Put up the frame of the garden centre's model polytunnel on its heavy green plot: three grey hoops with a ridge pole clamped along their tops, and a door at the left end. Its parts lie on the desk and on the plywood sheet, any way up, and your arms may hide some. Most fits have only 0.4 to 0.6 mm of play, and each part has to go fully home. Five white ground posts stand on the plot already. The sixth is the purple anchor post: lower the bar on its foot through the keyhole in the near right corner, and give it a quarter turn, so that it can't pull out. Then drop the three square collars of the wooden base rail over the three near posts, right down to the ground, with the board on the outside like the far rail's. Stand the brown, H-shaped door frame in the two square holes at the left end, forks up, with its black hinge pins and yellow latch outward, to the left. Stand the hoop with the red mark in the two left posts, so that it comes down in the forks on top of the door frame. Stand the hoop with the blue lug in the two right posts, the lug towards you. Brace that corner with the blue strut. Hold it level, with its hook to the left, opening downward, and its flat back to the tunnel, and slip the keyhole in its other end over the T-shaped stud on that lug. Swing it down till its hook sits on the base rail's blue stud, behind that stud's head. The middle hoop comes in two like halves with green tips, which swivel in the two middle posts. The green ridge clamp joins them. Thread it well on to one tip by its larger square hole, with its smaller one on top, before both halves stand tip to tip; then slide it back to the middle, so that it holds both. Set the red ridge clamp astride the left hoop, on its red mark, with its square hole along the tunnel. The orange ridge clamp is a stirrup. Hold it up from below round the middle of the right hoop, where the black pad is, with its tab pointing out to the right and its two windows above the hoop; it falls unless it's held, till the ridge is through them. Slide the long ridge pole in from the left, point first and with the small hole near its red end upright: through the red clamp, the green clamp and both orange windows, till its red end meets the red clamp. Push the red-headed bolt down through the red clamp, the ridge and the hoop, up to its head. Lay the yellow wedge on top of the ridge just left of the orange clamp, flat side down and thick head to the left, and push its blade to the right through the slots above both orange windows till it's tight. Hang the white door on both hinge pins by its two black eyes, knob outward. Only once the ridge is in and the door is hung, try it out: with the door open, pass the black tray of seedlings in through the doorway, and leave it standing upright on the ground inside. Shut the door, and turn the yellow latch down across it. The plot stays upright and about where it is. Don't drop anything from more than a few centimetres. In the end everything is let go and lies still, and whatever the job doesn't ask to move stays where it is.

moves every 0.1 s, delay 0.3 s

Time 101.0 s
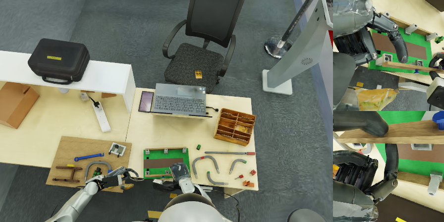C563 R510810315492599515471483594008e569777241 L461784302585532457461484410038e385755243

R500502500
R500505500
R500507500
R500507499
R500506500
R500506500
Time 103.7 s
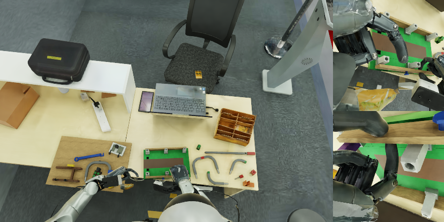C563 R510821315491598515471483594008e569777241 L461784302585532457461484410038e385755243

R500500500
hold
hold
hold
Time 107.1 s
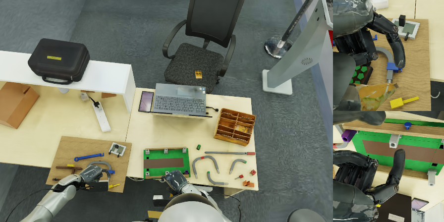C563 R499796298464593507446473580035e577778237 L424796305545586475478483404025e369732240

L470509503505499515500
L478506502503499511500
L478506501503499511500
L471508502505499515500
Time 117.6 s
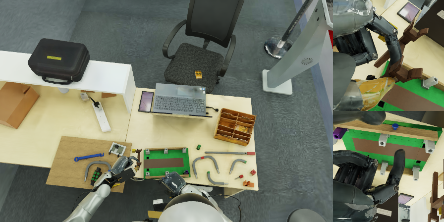C563 R496792295459591504441470575036e578778238 L466788323585552503504501400010e396764242

L510505503500499496494
L508504503500499497494
L506503502501500497494
L505503502
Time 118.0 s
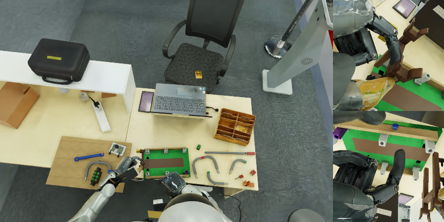C563 R496792295459591504441470575036e578778238 L471791324588547503504500400010e401766243

L504503502500499498494
L505502502
L505502502500499498494
L503501502
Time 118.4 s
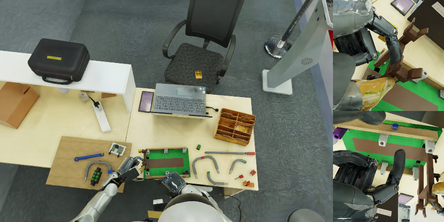C563 R496792295459591504441470575036e578778238 L473793324590544503504500400010e404768243

hold
hold
hold
hold
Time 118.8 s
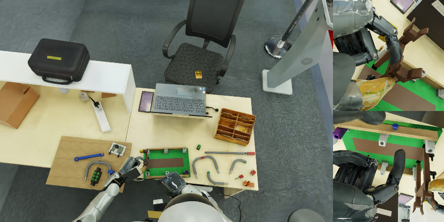C563 R496792295459591504441470575036e578778238 L474794325591542504504500400010e406769244

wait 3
L500501499
L501503499
L501505499
L500506499
L500505500
L500505500
L500505500
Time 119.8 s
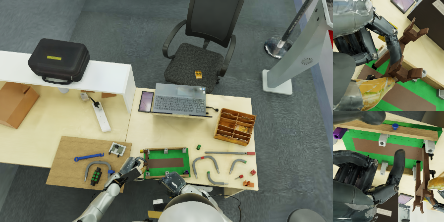C563 R496792295459591504441470575036e578778238 L475795325591542504505500400010e406769244

L500506500
L500506501
L500506501
L500505500
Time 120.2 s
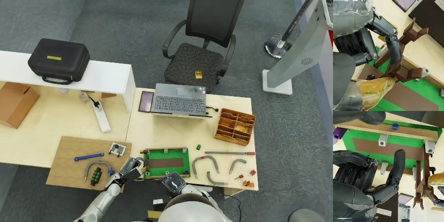C563 R496792295459591504441470575036e578778238 L475797325591542504505500400010e407769244

L500502500
hold
hold
hold
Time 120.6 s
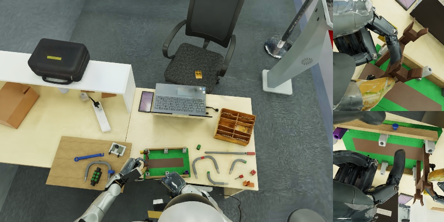C563 R496792295459591504441470575036e578778238 L475799325591542504505500400010e408769244

L500500500499500500521
L500500500499500500521
L500500500500500500513
hold
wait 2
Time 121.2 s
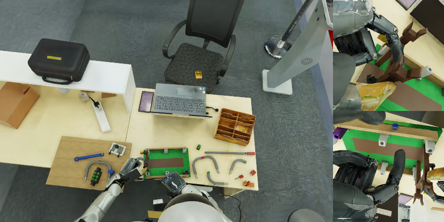C563 R496792295459591504441470575036e578778238 L475799325591542504505500400021e408769244

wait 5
R511504508499503499489 L491496500
R523507517498507498489 L482492499
R529509521497508497495 L478492498
R528509520497508498500 L476492496497501500516
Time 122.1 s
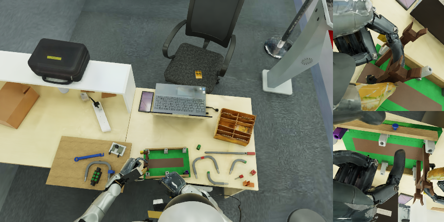C563 R497792296459591504442471576036e578778238 L474798325591542504505500400022e407769244

R528509521497509498500 L475490495496503499516
R528509520497508497500 L474490495496503499508
R528509520497508497500 L472487493494505497500
R529509521497509497500 L470484491492507496500
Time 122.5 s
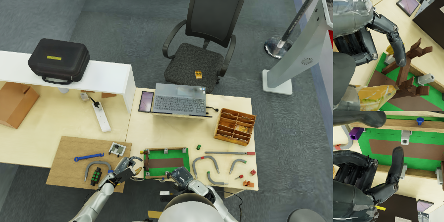C563 R508796304462592504450475583030e581778238 L466794325592540503504498400032e401766243

R528509520497508497500 L469484492492507497500
R528509520497508497500 L469484492491507497500
R529509521497509497500 L469483492491508497500
R528509521497508498500 L470484492492508497500
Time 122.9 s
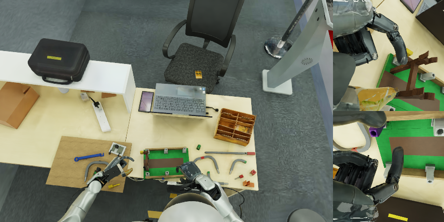C563 R519799312466594505459481589030e584778240 L455787322594534492496489401035e391760242

R528508521497508498500 L469484493492507497500
R529508521497509497500 L469483494492507496500
R528508520497508497500 L469482494492507496500
R527509520497508497500 L482490497495504499500
